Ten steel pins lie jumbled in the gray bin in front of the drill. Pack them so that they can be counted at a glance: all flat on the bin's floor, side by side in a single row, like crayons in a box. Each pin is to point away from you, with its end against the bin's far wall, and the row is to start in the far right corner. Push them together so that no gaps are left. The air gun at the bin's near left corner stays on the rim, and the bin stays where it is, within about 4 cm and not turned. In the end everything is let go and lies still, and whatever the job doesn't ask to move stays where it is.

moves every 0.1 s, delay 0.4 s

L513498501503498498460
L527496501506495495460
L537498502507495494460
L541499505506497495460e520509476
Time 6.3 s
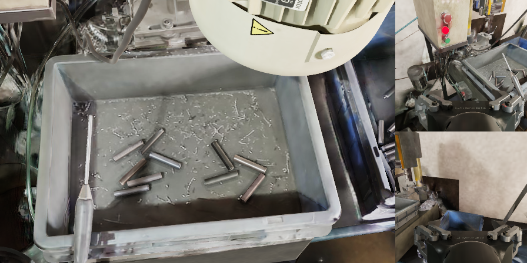C563 R660612290460529587591500541102e658628149 L402609284537556574589501454102e422597159

L542499506506497495461e520501477
L527502502503498497473
L527503504501500497488
L531501508502499496500e510496490
L539502509503499495500e514492486
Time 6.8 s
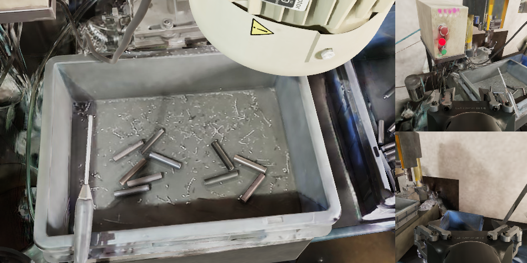C563 R660612290460529587591500541102e658628149 L415606286535544583593498462042e429603151

L526504504501499497500
L526505506500500497500
L530504510500500496500e504491496
L539505512500501495500e503488496
L524506506
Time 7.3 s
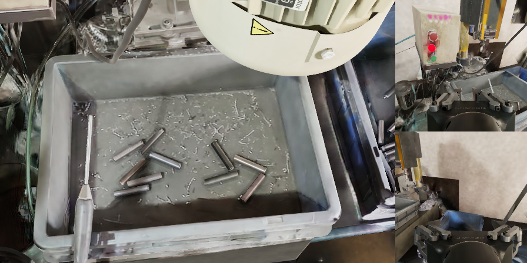C563 R660612290460529587591500541102e658628149 L429606289535537586593493465023e435602145

L524507507499501498500
L527507512498500497500
L538509514498501496500e493491507
L525506508499501497500e497489503
L524509508497501498500
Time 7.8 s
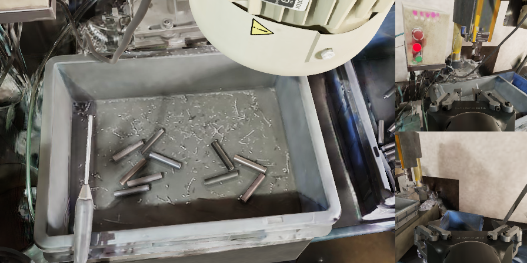C563 R660612290460529587591500541102e658628149 L442608294536535586593487466023e436599144

L527510513496500497500
L536513515495502497500
L523509509497502499500
L522510509497501499500
L524514513496499498500
